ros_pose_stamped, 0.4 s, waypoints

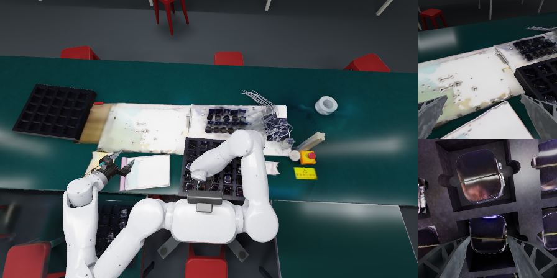R 205 27 54, 1 -1 -100, 21 98 -1, 40. L 247 403 316, 75 -32 -59, -37 -93 3, 83. Camera 41 -3 1231, 33 0 -94, 4 -100 1
right_pose: {position: {x: 0.2050, y: 0.0266, z: 0.0541}, orientation: {x: 0.103, y: 0.995, z: -0.003, w: 0.005}}
right_gripper: {position: 0.0404}
left_pose: {position: {x: 0.2471, y: 0.4027, z: 0.3159}, orientation: {x: 0.875, y: -0.162, z: 0.445, w: 0.098}}
left_gripper: {position: 0.0826}

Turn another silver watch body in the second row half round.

right_pose: {position: {x: 0.2045, y: 0.0296, z: 0.0524}, orientation: {x: 0.295, y: 0.955, z: 0.001, w: 0.001}}
right_gripper: {position: 0.0386}
